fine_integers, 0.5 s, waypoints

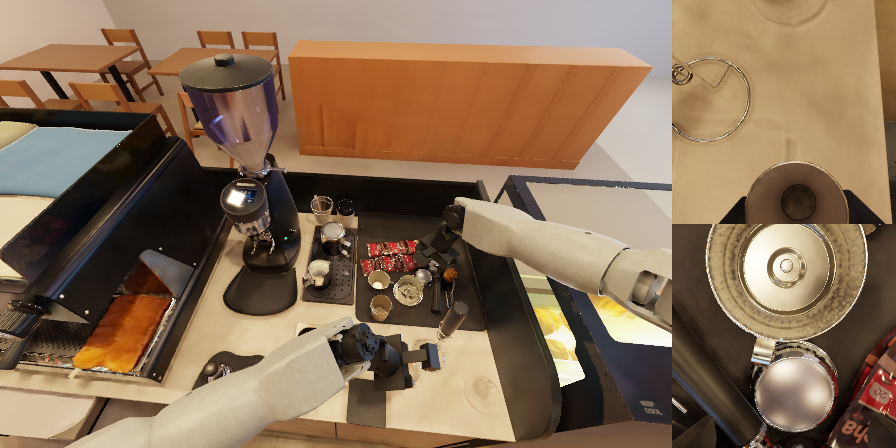R 627 -223 93, -14 18 -97, 79 61 1, 65. L 315 -95 148, -5 -61 -79, -100 8 -1, 39. Base. Camera 157 62 822, 67 0 -75, 0 -100 0
62704,-22318,9322,-12905,-26354,-1552,6539,31502,-9477,14848,17560,-19073,6083,3873,0,0,0

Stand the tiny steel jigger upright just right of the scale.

62699,-22335,9327,-12906,-26335,-1549,6602,25122,-10605,9359,17573,-19103,5971,2924,-2,0,1
